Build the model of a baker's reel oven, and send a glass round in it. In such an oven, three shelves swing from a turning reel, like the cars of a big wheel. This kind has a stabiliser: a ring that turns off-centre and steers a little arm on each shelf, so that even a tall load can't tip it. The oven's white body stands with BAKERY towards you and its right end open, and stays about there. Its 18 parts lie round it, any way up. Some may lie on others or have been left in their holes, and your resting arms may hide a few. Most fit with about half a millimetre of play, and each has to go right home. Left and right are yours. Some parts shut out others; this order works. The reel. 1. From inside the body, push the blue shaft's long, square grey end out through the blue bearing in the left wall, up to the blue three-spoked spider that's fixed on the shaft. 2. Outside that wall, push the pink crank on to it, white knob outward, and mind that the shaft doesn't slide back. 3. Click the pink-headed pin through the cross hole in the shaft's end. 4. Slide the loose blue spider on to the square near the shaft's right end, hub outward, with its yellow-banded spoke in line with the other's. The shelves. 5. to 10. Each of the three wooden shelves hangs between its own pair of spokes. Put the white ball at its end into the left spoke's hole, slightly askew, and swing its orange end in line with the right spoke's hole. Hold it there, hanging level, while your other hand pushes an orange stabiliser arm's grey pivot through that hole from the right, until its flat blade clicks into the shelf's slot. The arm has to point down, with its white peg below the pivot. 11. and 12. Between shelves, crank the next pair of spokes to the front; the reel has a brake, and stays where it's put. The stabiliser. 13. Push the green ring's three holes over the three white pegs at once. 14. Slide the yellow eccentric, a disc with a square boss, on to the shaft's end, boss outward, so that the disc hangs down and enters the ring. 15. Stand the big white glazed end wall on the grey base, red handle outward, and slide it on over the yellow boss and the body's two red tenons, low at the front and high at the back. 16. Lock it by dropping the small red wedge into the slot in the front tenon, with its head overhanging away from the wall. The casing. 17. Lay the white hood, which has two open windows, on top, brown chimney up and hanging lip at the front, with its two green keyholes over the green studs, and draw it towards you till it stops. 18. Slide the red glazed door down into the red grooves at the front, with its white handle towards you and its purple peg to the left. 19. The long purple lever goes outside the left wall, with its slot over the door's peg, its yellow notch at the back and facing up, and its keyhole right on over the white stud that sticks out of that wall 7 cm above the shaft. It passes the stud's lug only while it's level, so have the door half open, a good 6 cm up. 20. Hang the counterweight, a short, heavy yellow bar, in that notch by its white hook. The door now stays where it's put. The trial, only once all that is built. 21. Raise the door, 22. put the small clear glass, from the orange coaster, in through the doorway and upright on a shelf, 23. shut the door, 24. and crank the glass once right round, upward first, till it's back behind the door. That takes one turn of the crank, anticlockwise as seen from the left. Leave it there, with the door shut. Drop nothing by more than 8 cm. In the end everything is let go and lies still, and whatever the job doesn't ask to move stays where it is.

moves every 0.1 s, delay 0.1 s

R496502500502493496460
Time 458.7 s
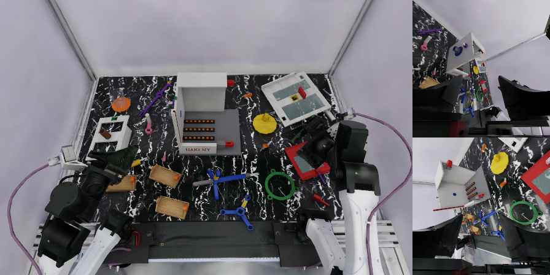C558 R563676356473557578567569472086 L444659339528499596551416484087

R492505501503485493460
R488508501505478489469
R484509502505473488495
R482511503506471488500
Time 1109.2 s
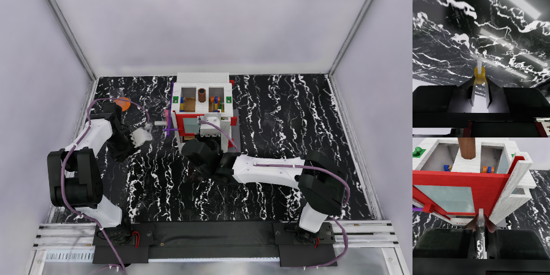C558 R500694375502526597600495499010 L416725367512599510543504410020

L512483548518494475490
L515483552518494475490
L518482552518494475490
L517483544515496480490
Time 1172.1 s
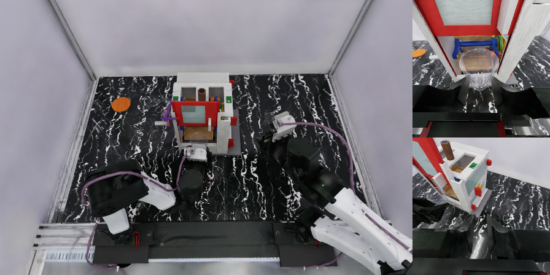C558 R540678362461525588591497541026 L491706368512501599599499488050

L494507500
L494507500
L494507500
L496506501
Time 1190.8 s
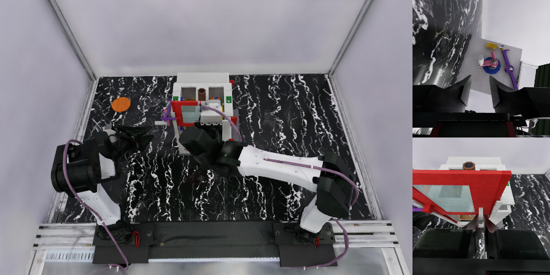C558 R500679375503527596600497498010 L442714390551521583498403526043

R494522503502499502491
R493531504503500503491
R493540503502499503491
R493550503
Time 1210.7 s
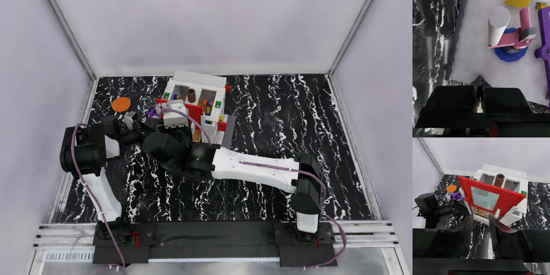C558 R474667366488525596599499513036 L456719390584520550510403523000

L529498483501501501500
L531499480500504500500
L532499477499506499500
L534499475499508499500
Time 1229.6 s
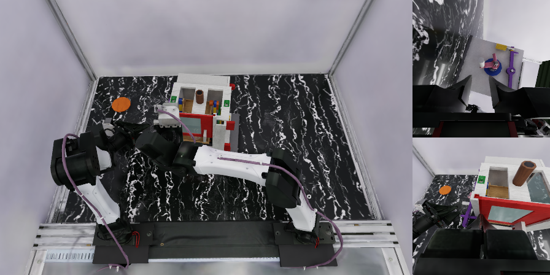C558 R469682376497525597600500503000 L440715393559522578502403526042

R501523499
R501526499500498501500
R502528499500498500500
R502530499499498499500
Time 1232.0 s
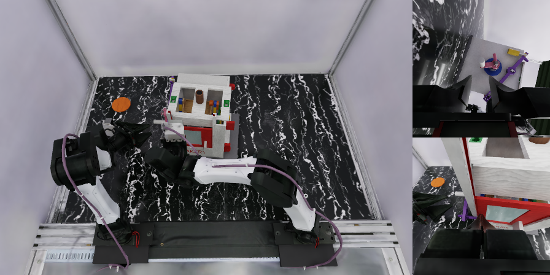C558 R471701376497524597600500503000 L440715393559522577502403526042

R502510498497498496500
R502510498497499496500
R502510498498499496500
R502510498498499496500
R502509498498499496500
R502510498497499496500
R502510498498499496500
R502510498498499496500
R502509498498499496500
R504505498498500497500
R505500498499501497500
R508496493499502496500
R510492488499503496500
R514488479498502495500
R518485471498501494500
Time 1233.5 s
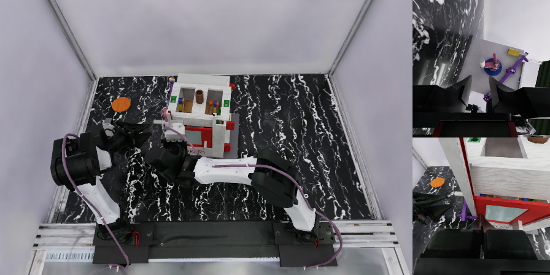C558 R472701375498524597600500502000 L440715393559522577502403526042

R523477466497497494500 L500499501
R523460465497494499500 L499499502500499500500
R525440472498493505500 L500499504501498500500
R526429479498492509500 L501499507
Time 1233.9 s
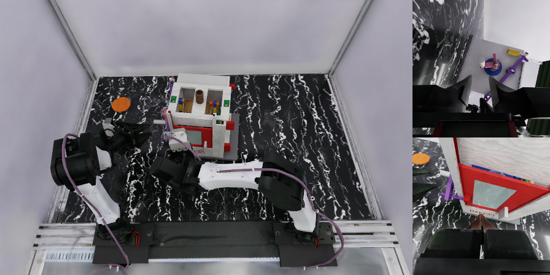C558 R481705367499533594598483507000 L440716393559522577502403526042

R521439485499493509500 L501499508501497500500
R524449489499493507500 L501499511501497500500
R527456492499492505500 L504499514501497500500
R529459493500492504500 L505499515502497499500
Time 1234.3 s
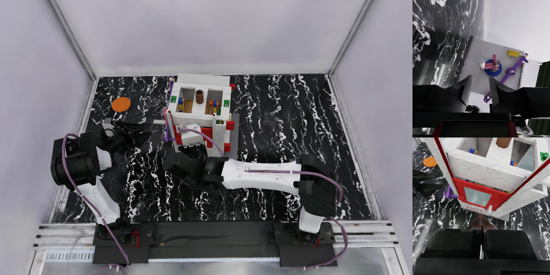C558 R489693361490538592598487516000 L440716394558522578502404527042

R534454496501493506500 L506498517502498499500
R535451497502494509500 L505496518503498500500
R536454497502494509500 L505494519504498500500
R538459498503495509500 L506494518504498500500
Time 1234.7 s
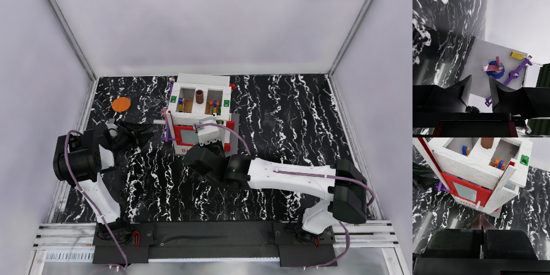C558 R500687360483543589596487524000 L442718395559524577501404528042

R538462498504495508500 L507496518503498500500
R538465497504495508500 L507497518
R539468497504495508500 L506495518503499500500
R540470496505495509500 L506495518503499500500
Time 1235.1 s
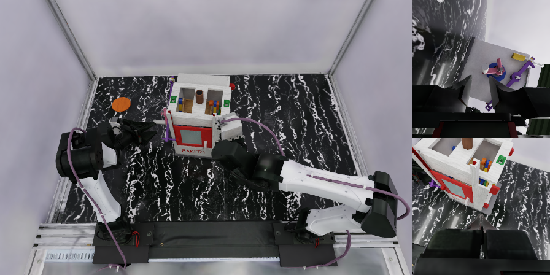C558 R514682358478544587595490529000 L445719398559524577502404528042

R538474496505495508500 L505495517503499500500
R526476497505496507500 L504496515503498499500
R519477496506497507500 L504496513
R514480496506497507500 L503495513503498499500
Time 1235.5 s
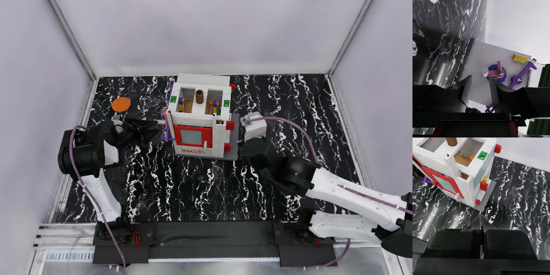C558 R526680357474543586594494532000 L446719400560524577502404528042

R516483495506498506500 L503494513503499500500
R515479497507499508500 L503493513504499500500
R512476498507500508500 L502493513503499500500
R509477499507500508500 L502495511
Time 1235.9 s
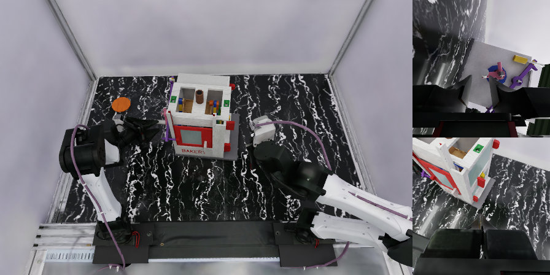C558 R532682355471543585593494535000 L447720401560523577502404528042

R507478500506500507500 L502495511
R507479500506500507500 L502496511
R507478500506501507500 L502496510
R507478500507501507500 L502496510
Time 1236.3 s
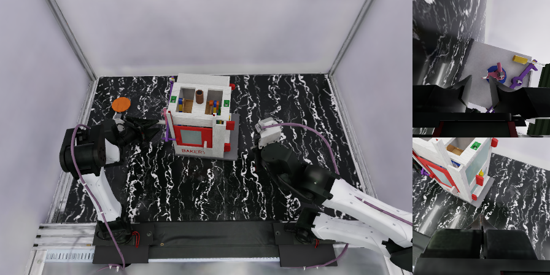C558 R535682353469543585593495536000 L447719401560523577502404528042

R505477501507501507500 L502496510
R503477503507501507500 L502496510
R501476504506502507500 L501496509
R499476504506502507500 L500496506
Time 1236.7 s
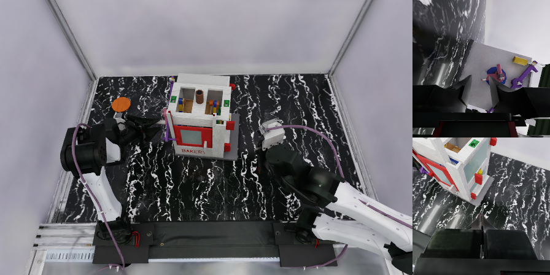C558 R536683353469543585593495537000 L448719403560523577502404527042

R499476504506502507500 L499497503
R498475504507502507500 L499498501
R498476504507502507500
R498476504506502507500
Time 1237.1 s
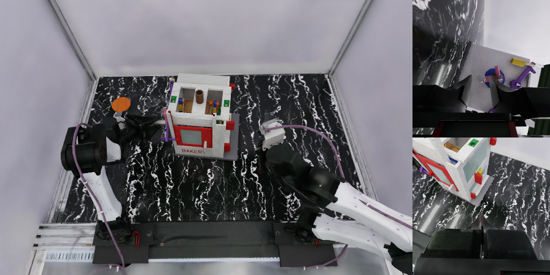C558 R537683353469542585593495537000 L447719404559522578501404526042

R499479505506502506500
R499483504504502504500
R499489503503501503500
R500495501
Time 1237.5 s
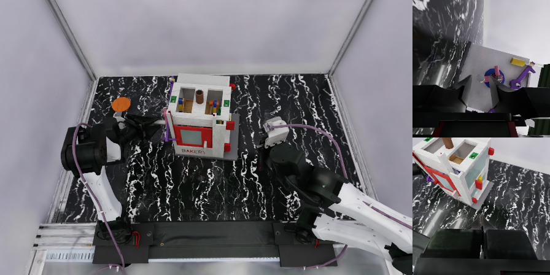C558 R536678354468537587593498535000 L447718404559522578501403526042

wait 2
R500502499
R500502499
R500502499
R500502500
R501502500
R500502500
R500502499
R499502499
R486493500499492500540
R472484501499484500540
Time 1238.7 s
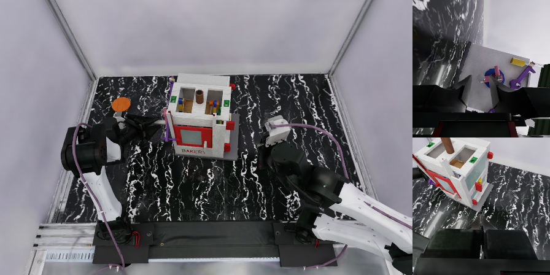C558 R536676354468535588594499535003 L447718404559522578501403526042

R462474504500480501540
R457471507500478501510
R458471509501479501507
R460470510501480502500
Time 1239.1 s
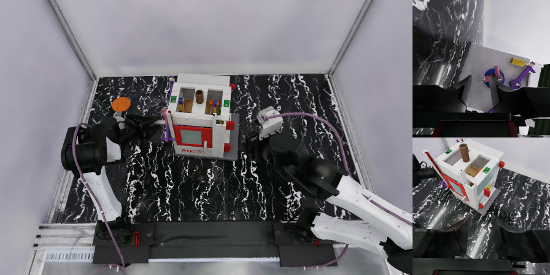C558 R528670356456536582588498548047 L447718404559522578501403526042

R461469512502481502500
R463469512502481502500
R464473514501480499500
R464479515500480497500
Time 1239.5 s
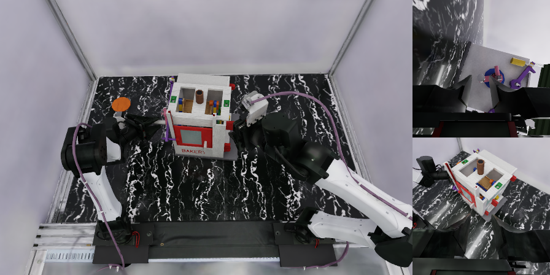C558 R518662361445537575580498560048 L447718404559522578501403526042

R466487517498480494500
R468496517495480492500
R472504520493481490500
R474509523491482489500
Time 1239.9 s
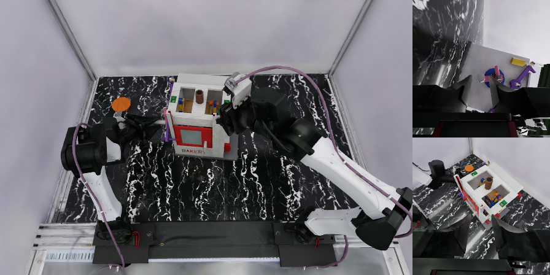C558 R508656369436539566570494571048 L448718404559522578501403526042

R477515526490483489500
R479518528489485489500
R483522526488487490500
R486522522489488492500
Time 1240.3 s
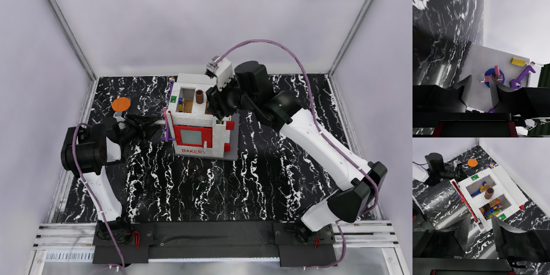C558 R501657381434550556561493579048 L448718404559522578501403526042

R489521516490489494500
R494515505492491496500
R496512503493493498500
R496509502494494499500
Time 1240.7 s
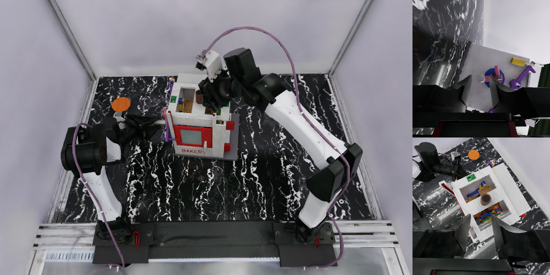C558 R498662388435558548556494583048 L448718404559522578501403526042

R495508505494494500500
R496510506494495499500
R496512505494495499500
R497511503494495499500
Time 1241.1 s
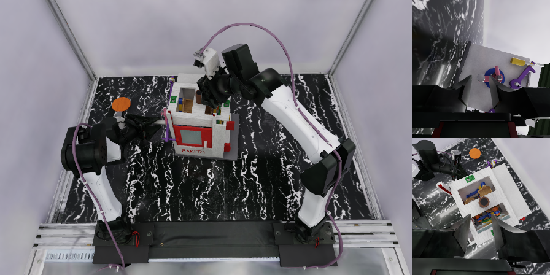C558 R497664391434560545554495584048 L448718404559522578501403526042

R497509502495495500500
R497508503495496500500
R497507501495496500500
R497506499496496501500
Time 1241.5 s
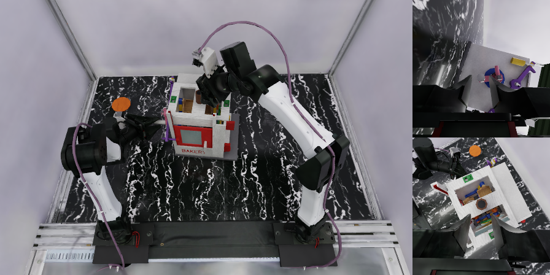C558 R496665394434562543553496585048 L448718404559522578501403526042

R498505497496496501500
R499505495496497501500
R499505495496497501500
R499505495496497501500
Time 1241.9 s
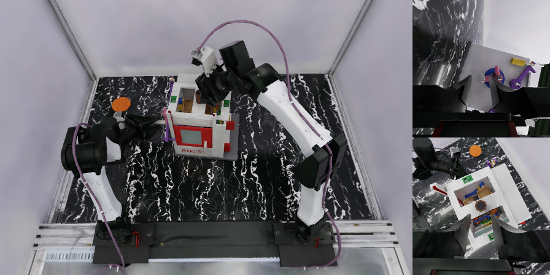C558 R496666394434562542552496586048 L448718404559522578501403526042

R500505496496498501500
R500504497497498500500
R499504498
R499503499
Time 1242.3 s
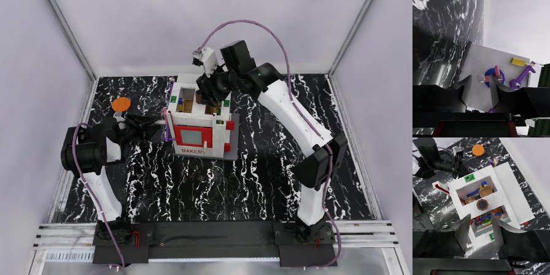C558 R496666393433562539550499587048 L448718404559522578501403526042

hold
R500498501
R500496501
R500496501
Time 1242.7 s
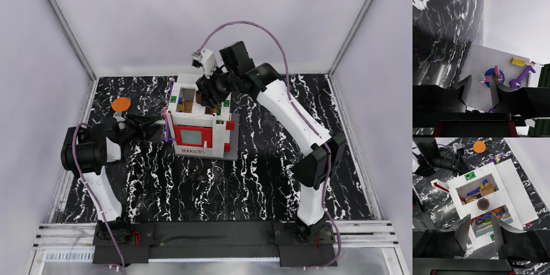C558 R496668393433564538549501587048 L448718404559522578501403526042

R500497501
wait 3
R494500507503501502500
R488501513504502503500
R484505514504502503500
